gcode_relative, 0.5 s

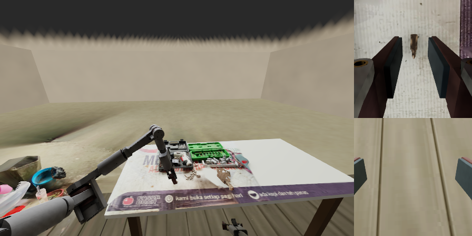R 706 -382 -490, 73 2 -69, 2 -100 0, 78. L 619 18 23, 0 -29 -96, -100 -2 0, 25. Base. Camera 97 0 560, 95 0 -32, 0 -100 -1

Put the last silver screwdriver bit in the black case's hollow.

T2 G91 G1 X-0.1 Y-1.3 Z-4.8 A-0.2 B0.0 C-0.1 S25.3
